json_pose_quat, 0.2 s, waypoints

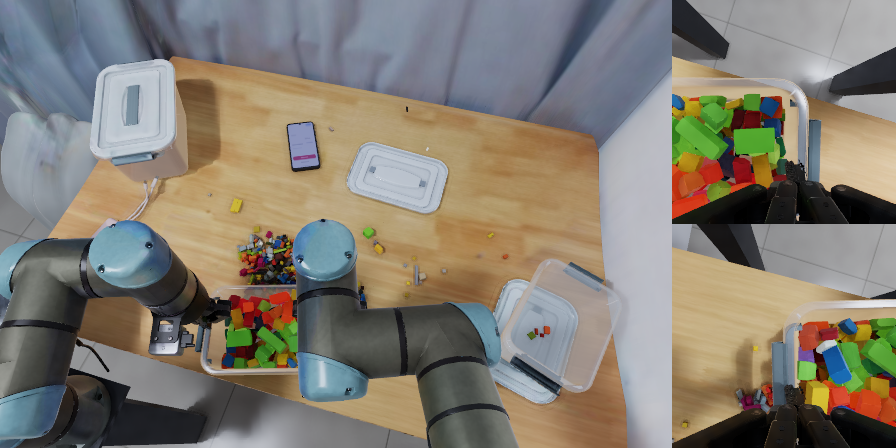R 283 -114 166, 0 0 -100, -25 97 0, 0. L 221 103 171, 0 -1 -100, -28 96 -1, 1. Camera 100 -175 897, 46 13 -88, 27 -96 0
{"right": {"position": [0.283, -0.114, 0.166], "rotation": [0.001, 0.126, -0.992, 0.001], "gripper": 0.000}, "left": {"position": [0.221, 0.103, 0.171], "rotation": [0.001, -0.142, 0.990, -0.004], "gripper": 0.001}}

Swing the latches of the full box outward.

{"right": {"position": [0.281, -0.105, 0.166], "rotation": [0.001, 0.144, -0.990, 0.001]}, "left": {"position": [0.221, 0.103, 0.164], "rotation": [0.000, -0.142, 0.990, -0.004], "gripper": 0.000}}
